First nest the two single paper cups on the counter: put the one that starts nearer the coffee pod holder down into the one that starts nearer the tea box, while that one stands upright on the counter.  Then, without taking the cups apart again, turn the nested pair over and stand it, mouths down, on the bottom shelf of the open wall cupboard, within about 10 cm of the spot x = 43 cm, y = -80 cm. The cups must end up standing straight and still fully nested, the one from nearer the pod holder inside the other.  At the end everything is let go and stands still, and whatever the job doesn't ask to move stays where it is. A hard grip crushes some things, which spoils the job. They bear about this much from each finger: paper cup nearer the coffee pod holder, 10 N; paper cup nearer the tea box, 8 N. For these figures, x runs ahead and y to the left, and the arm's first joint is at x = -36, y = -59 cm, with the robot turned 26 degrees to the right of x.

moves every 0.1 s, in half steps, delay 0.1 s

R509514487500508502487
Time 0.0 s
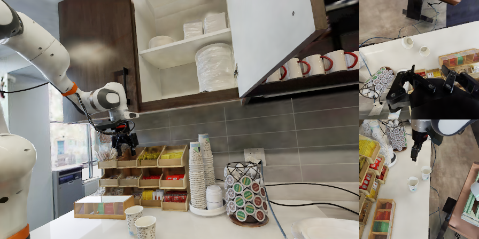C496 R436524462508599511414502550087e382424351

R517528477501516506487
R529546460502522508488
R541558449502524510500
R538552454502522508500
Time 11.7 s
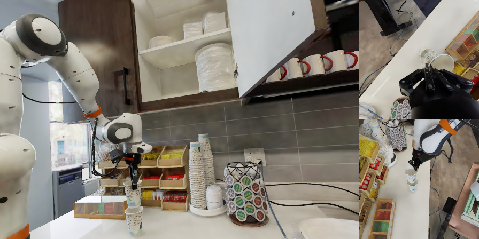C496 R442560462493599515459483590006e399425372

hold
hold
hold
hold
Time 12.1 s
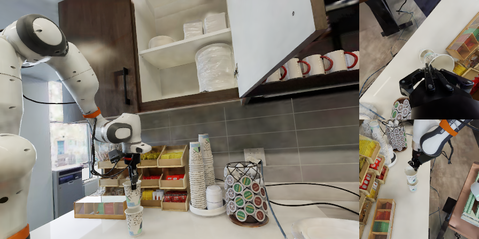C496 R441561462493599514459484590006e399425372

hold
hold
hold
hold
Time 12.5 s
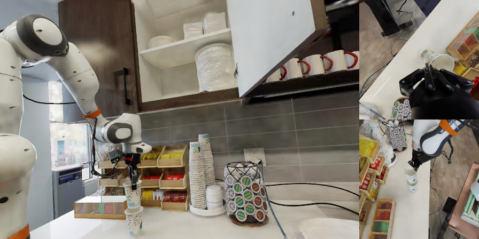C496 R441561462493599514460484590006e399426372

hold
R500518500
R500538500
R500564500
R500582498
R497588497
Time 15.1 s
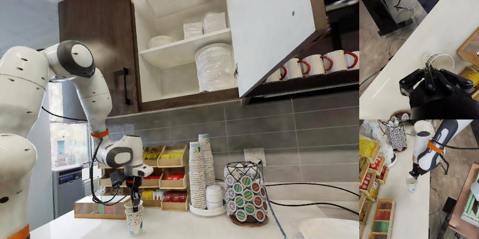C496 R441586462493599514459484590006e410434390

hold
hold
hold
R498500499500500500513
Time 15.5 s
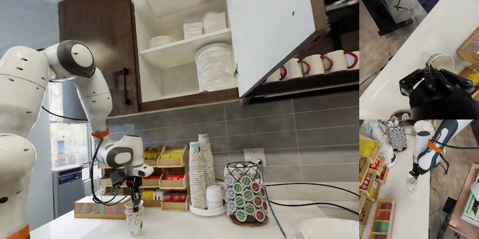C496 R441586462493599514459484590006e411434390

R498500499500502500513
R500500498500502500511
hold
hold
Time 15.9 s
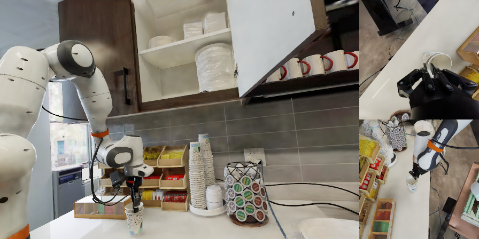C496 R441586462493599514460484590019e410434390

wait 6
R500486500
R500472500
R500462500
R500454498
R498458492498498500483
R498466484498498500483
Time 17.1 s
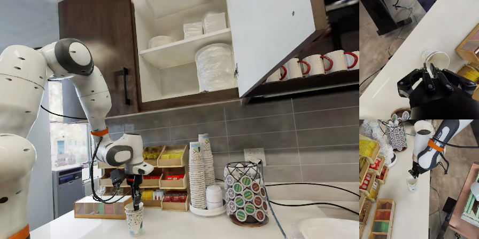C496 R442584463494599515460483590018e410433388

R498482482496498501485
R498496482496498501495
R496500484
R497504488
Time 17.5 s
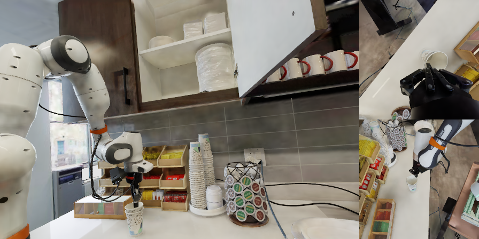C496 R442581462494599516460483590001e408432387

R500508492
R501506494
R501510496
R503512497
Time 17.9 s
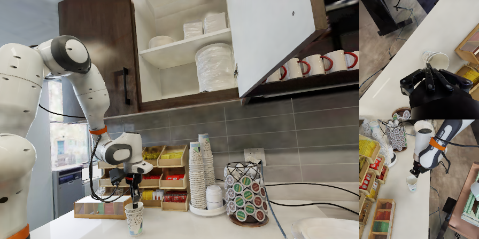C496 R441582461494599515460484590001e408432387

R503510497
R504508499
R504506501
R504504501
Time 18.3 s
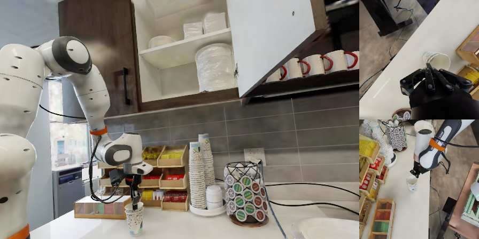C496 R441583461493599515461484591001e409432387

R504502501
R504502501
R504502501
R504502501
R504502501
R502502501
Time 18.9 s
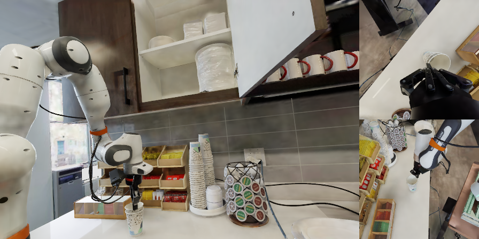C496 R441583461494599515460484590001e409432387

hold
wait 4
R500490500503508503498
R500478500508514506498
R501468496514526513498
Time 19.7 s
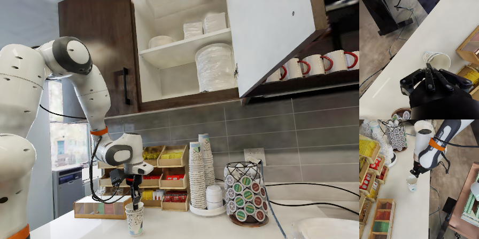C496 R442583461493599515461484591001e409432387

R501460494521532518498
R502460485524538521540
R502462475526540522540
R500470467525540525540
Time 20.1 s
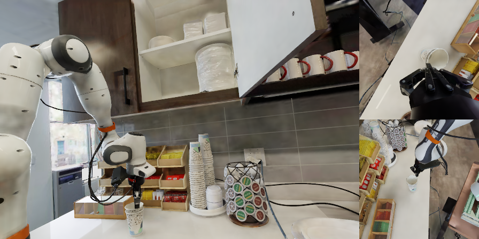C496 R444581461488596525479473594008e410432385

R497476462526540529540
R495482462524540531540
R495484464525540533540
R495490470525538533540
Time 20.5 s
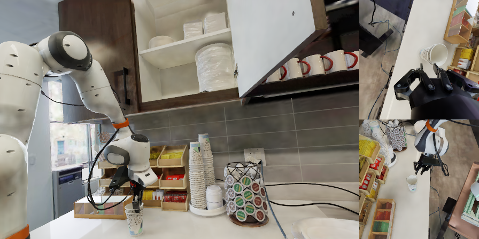C496 R446581456482590539504461592044e412431383

R496496474525538535539
R493504481523538536530
R494514485522538538521
R492520494520536540512
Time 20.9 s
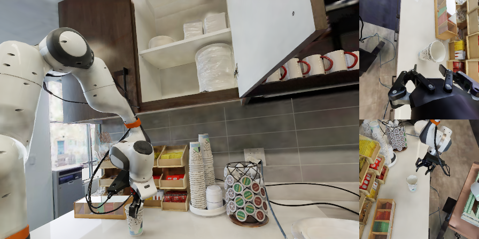C496 R447582453476581553528454584079e416432381

R490524500521536542500
R492526508521534544500
R495526514521534544500
R498526519519534545500
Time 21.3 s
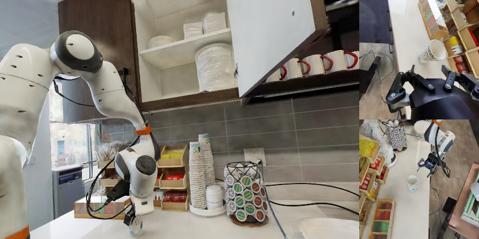C496 R445587451469570564551455573087e424436382

R499526521518534547500
R497526523516532550500
R498526525517532551500
R500526525515530554500
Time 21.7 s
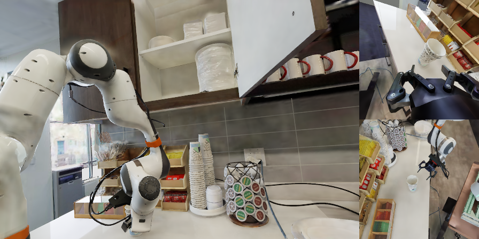C496 R444591452465557574570463561087e435443383

R500526525515528554500
R503516522510522541500
R501514520510518539500
R501508520509516537500
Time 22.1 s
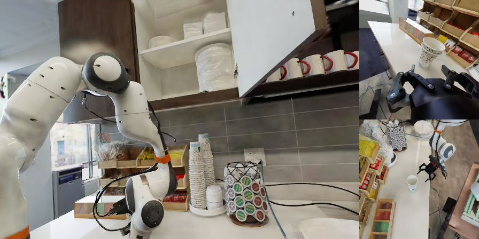C496 R444596454463544582583476551087e445452384

R498506519509514537500
R499502515505512530500
R498502511505510530500
R498500511506508532500
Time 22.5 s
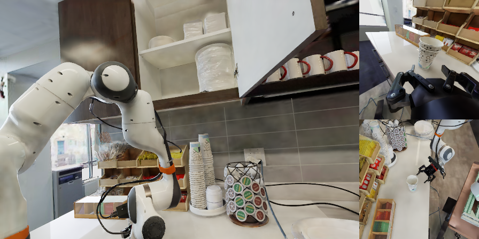C496 R443599456462536585588486545087e451458384

R499502513509508535500
R498500511507508529500
R499498506505506521500
R499492504502502516500
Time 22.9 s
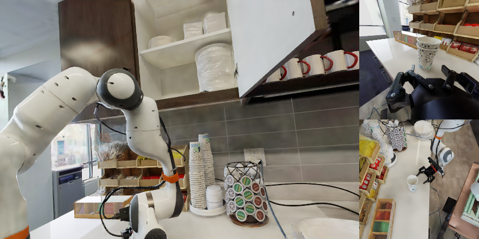C496 R443601457462529588591495541087e455464384

R499486506501502512500
R499482506500500508500
R499480506500500508500
R499484502499500506500
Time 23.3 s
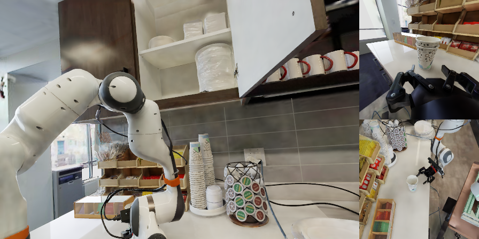C496 R443601457461527588591498541087e456466383

R499486502
R498488500
R500490500
R498492499
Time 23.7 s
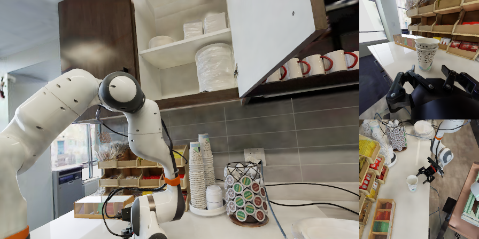C496 R443600458461526588591501540087e456465383

R496494499
R493498498
R493500498
R496500499
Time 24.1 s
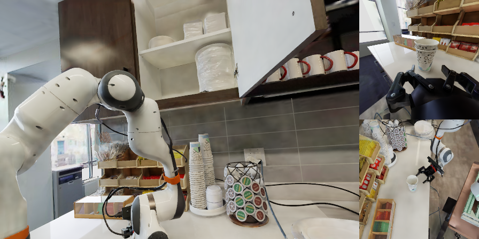C496 R444599458461526588591500540087e456465383

hold
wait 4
R494512516
R487520532
R481530550
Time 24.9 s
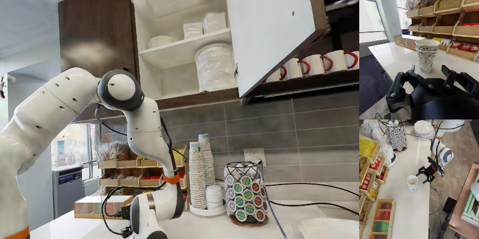C496 R442599458460526588591501541087e456464384

R478540561
R477546567
R478550569
R488544552
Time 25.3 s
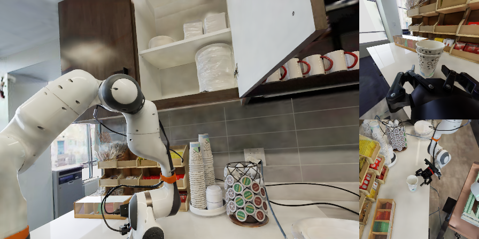C496 R438600466460526588591501542087e455466387

R491540547
R496536544
R499532537
R500530533
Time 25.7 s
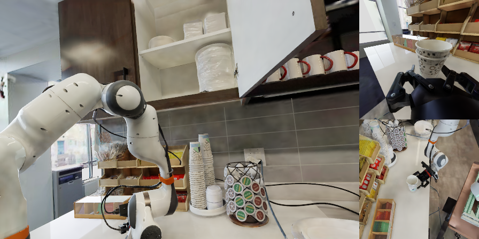C496 R435602472459526588591502542087e454468390

R501528529
R503528522501504498487
R504526517501504498487
R505528513501504498488
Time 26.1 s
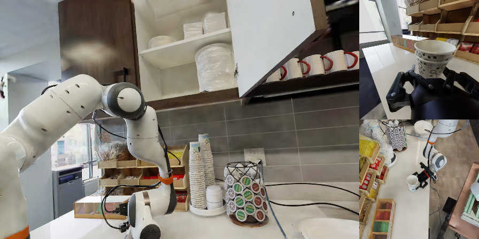C496 R434602475459526588591501542081e454469392

R507526511
R507526511
R507526511
R506526509
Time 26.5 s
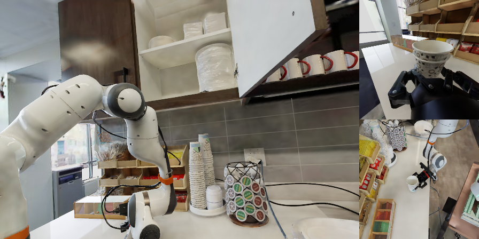C496 R434602475460525588591501541074e454469392

R505526505
R505524503
R504522501
R502516501
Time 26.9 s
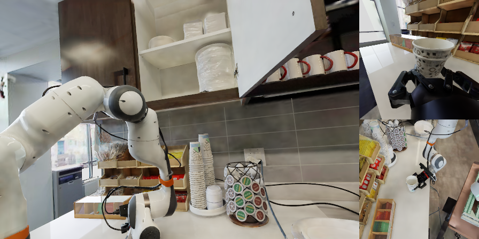C496 R435604476461525588591500541074e455471392

R502496501
R502478501
R502464500
R500454500
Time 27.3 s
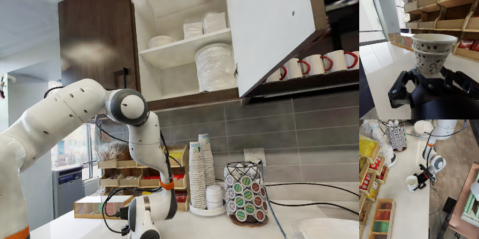C496 R435607476461525589592500540074e456473393

R500454498
R497458497
R494464493
R492468492
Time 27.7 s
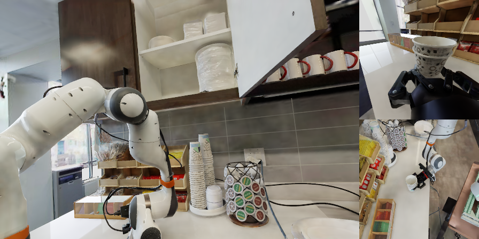C496 R436605477461525589592499540074e456472393

R492468492
R492468492
R494470493
R499476494
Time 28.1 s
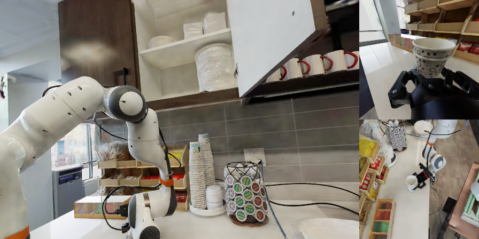C496 R435603477461525589592499540074e455471392

R501484496
R501494498
hold
R502506500
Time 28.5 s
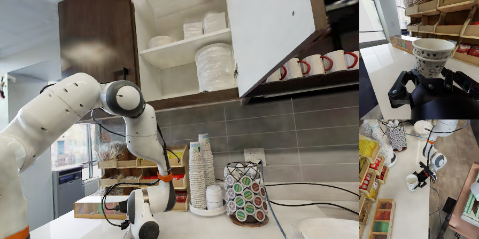C496 R435600476461526588591500540074e453467392

R502506501
R502506501
R502506501
R502506501
R502506501
R502506501
R502506501
R502510501
R503514503
R503518503
R503520503
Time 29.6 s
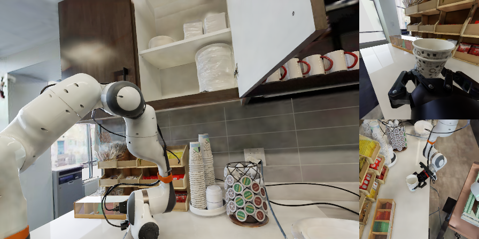C496 R435601476461526588592501540074e454468392

R502516501500498498513
R502512501501498498513
R502508501501498496512
R502504500
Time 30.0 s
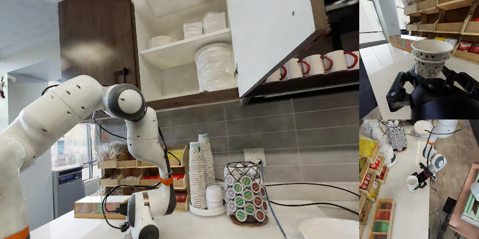C496 R435603476461525589592502540086e454470392

R500504500
hold
R500504500
R500504498
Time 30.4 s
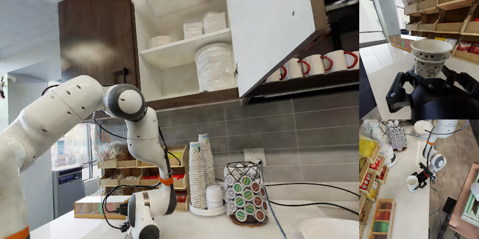C496 R435603476461526589592501540087e455470392

R498504499
R498502499
hold
R497500497
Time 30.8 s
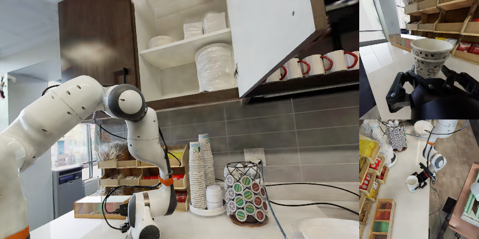C496 R435603476461526589592500540087e455470392

R496500493
R496500493
R495500495
R495498497
R495498497
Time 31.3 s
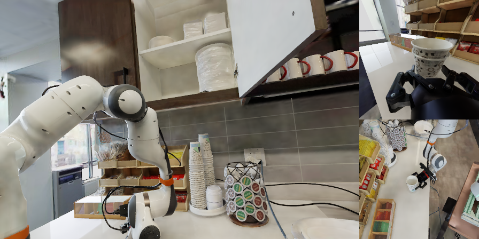C496 R436604476461526589592499540087e455470392

R495498497
R495498497
R495498497
R496498499
R498498499
R498498499
R498498499
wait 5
R499494502
R498494507
R498494507
R497494505
R499494504
R501494504
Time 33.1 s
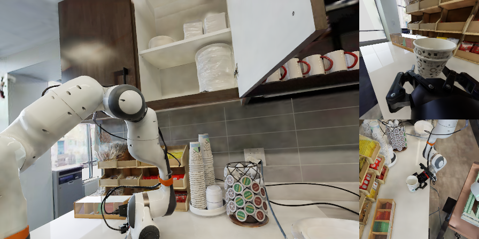C496 R434604476460526588591500541087e455470392

R503494503
R503494503
R503494503
R503494503
R503494503
R503494503
R503494503
R501494504
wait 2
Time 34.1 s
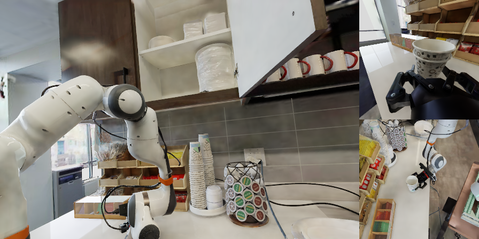C496 R435603476461526588591499541087e454470392

hold
hold
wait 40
R500502500500500500487
R500500500500500500487
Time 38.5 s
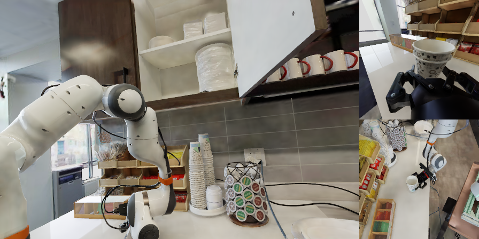C496 R434603476461526588591500541086e454469392

R500500500500500500488
hold
hold
hold
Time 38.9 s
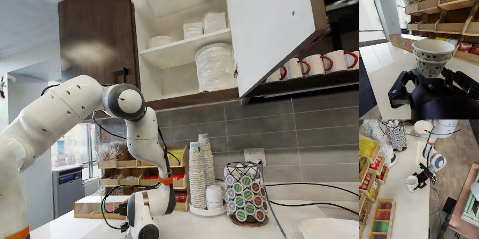C496 R434603476461526588591500541074e454469392

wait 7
R500492500
R500482500
R500468498
R500456498
R499462496
R499472496
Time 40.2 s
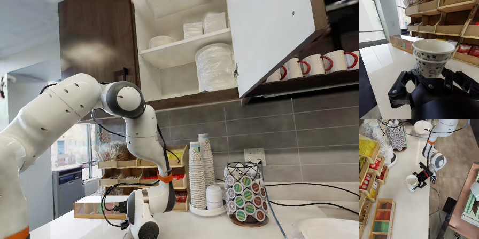C496 R434601477461525588591500541074e454468392

R499484496
R497490497
R500496498
R500498500
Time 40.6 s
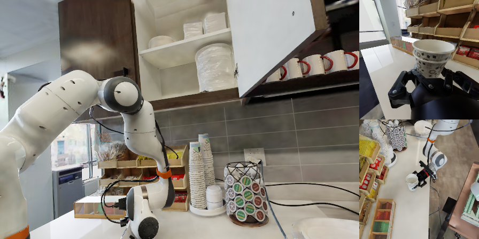C496 R434597476461526588591500541074e452464391

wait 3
R502482501
R502464501
R502432501503502495500
R502404500505502488500
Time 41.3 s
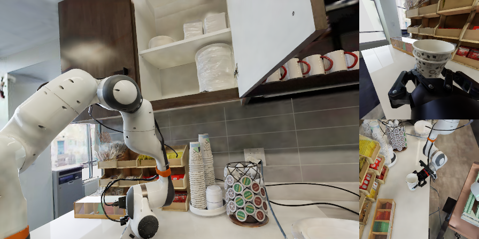C496 R435595476461526588591500541074e450462390

R503376495509502477500
R504356493513502468500
R505344488515502461500
R505338486518504456500
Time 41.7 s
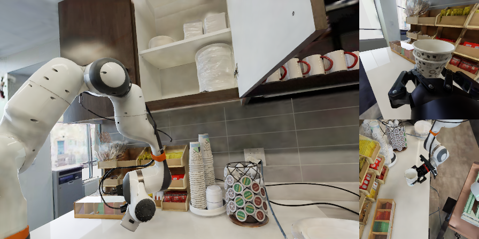C496 R436582477464525590592492539074e444451387

R506338484520504454500
R506336484520504454500
R510334483522504454500
R512334483521504452500
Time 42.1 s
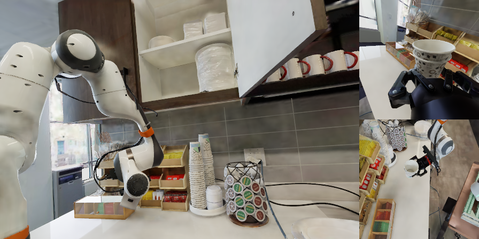C496 R438561477471526592589471536074e425435379

R515332484521504452500
R515332484521504452500
R515332486521504452500
R515334486521504452500
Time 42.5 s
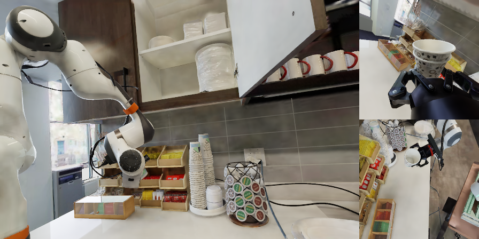C496 R443536475481524595580447529074e400425368

R518336487521504452500
R519336487521504452500
R523338486519506450500
R524340488519506450500
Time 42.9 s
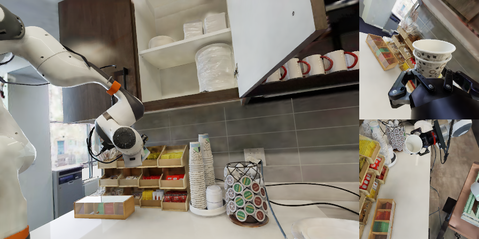C496 R447514473488519598566428522074e379425359

R522340488516506449500
R522340490516508449500
R523340494516508449500
R527338500514508449500
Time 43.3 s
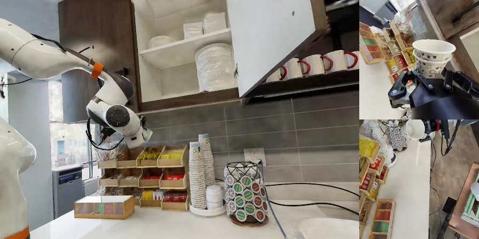C496 R452492470497514599548413513074e364428352

R532338505514508449500
R537338509514508449500
R543340514512508448500
R549342517512510448500
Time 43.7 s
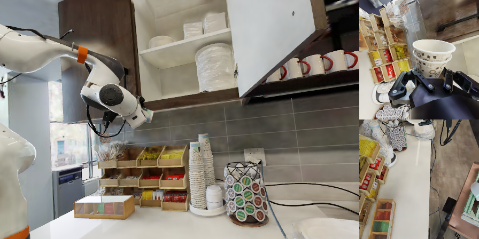C496 R456471469506508600527404506074e354432348

R559342521509512446500
R563344524509512446500
R567346531508514447500
R569350539506514447500
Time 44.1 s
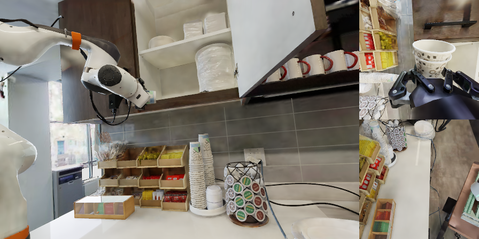C496 R463449470514501599503400501074e352433348

R571364544504514448500
R571376546504514448500
R569396545503514452500
R566410543501514454500
